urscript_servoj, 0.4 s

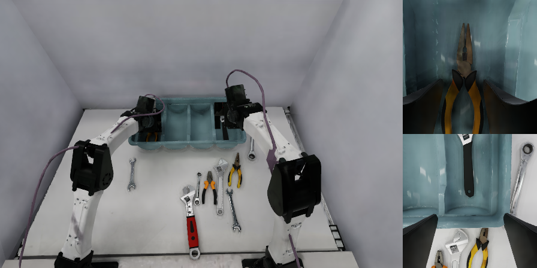R joints 14 112 101 -37 10 11, 497 -201 166, 68 0 -73, 0 -100 0, 92. L joints -17 143 123 -31 -13 -14, 588 159 33, 65 3 -76, 3 -100 -1, 57. Camera -52 -66 799, 62 -2 -79, -2 -100 0
servoj([0.2520, 1.9586, 1.7623, -0.6472, 0.1719, 0.1849]) # right
rq_move(1) # right
servoj([-0.3032, 2.4987, 2.1392, -0.5392, -0.2234, -0.2380]) # left
rq_move(98) # left

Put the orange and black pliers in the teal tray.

servoj([0.2516, 1.9660, 1.7671, -0.6487, 0.1721, 0.1840]) # right
rq_move(0) # right
servoj([-0.3247, 2.3756, 2.3000, -0.7820, -0.2468, -0.2480]) # left
rq_move(126) # left
